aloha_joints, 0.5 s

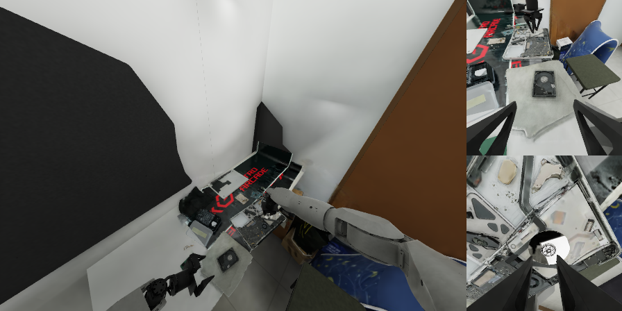R joints -59 -25 89 50 -128 -48 -45, 678 -176 42, 1 -1 -100, -7 -100 0, 36. L joints -17 57 -31 -108 28 -2 17, 371 178 110, 49 -74 -47, -83 -55 0, 86. Torso joints -157. Base. Camera 154 60 870, 83 0 -55, 0 -100 0
[-0.297, 0.992, -0.541, -1.879, 0.488, -0.031, 0.303, 0.96, -1.022, -0.438, 1.562, 0.868, -2.227, -0.839, -0.779, 0.40, -0.157, 0.000, 0.000, 0.000]

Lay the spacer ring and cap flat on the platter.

[-0.297, 0.992, -0.541, -1.879, 0.488, -0.031, 0.303, 0.97, -1.018, -0.606, 1.543, 1.197, -2.233, -0.656, -0.886, 0.41, -0.157, 0.000, 0.000, 0.000]
